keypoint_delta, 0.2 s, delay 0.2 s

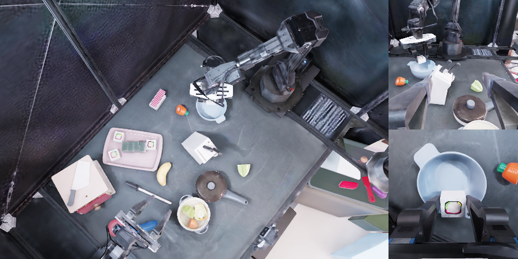R 51 1216 471, 3 100 9, -100 2 8, 36. L -111 1020 67, 64 1 77, 77 -9 -64, 59. Camera 1301, -1 96 28, 100 1 0

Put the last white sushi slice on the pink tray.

R499494499477502501515500497 L500500500500500500500500500
